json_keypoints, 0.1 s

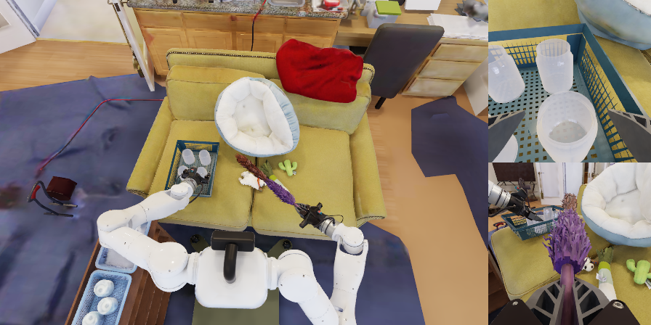R 337 -264 208, 61 70 -37, 75 -66 0, 5. L 553 243 92, 77 -16 -62, -20 -98 0, 87. Camera -109 -45 1403, 49 3 -87, 6 -100 0
{"right": {"points": [263.7, -347.9, 252.8, 327.7, -256.1, 208.0, 346.5, -272.5, 208.1]}, "left": {"points": [460.0, 261.8, 166.0, 541.7, 190.3, 91.9, 563.5, 294.9, 92.2]}}

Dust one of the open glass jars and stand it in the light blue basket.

{"right": {"points": [263.7, -348.0, 252.8, 329.6, -257.8, 207.9, 344.6, -270.9, 208.0]}, "left": {"points": [470.3, 259.7, 143.6, 551.3, 188.2, 68.8, 573.4, 292.7, 69.2]}}
